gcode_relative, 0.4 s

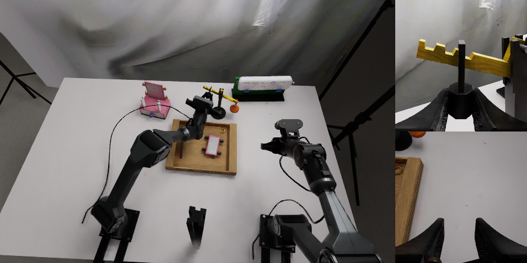R 269 -280 214, 59 4 -81, 6 -100 -1, 30. L 544 -23 130, 96 -27 -4, -27 -95 -16, 22. Camera -119 -6 930, 51 2 -86, 5 -100 0

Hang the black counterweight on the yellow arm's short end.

T1 G91 G1 X0.0 Y0.0 Z0.0 A0.0 B0.0 C0.0 S30.7
T2 G91 G1 X-1.1 Y-8.9 Z-4.1 A-0.1 B-1.1 C5.3 S0.0
